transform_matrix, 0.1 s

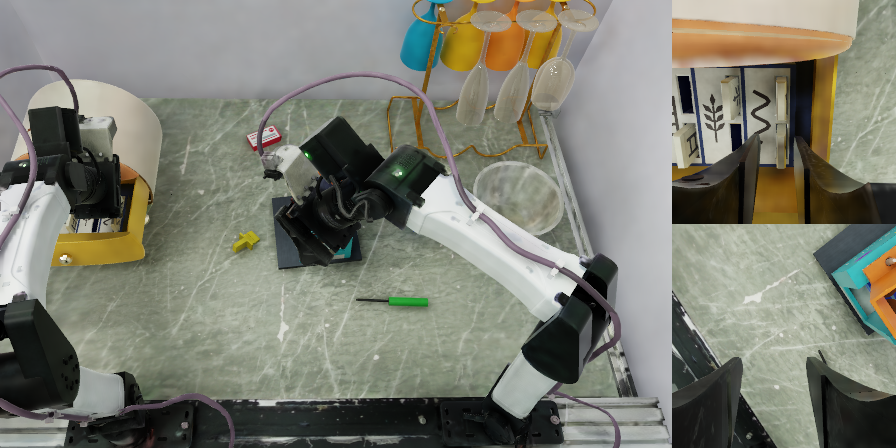R 220 8 240, 18 54 -82, 87 -48 -12, 45. L 328 354 173, 54 3 -84, 4 -100 -1, 23. Camera -180 3 960, 52 -4 -85, -2 -100 3
right matrix: 0.456 0.871 0.182 0.220 0.693 -0.476 0.542 0.008 0.559 -0.121 -0.821 0.240; gripper: 0.045
left matrix: 0.841 0.039 0.540 0.328 0.029 -0.999 0.026 0.354 0.540 -0.006 -0.842 0.173; gripper: 0.023

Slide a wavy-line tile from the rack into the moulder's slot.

right matrix: 0.456 0.871 0.182 0.220 0.693 -0.475 0.542 0.008 0.558 -0.121 -0.821 0.239
left matrix: 0.847 0.033 0.531 0.322 0.026 -0.999 0.021 0.351 0.532 -0.004 -0.847 0.165; gripper: 0.025
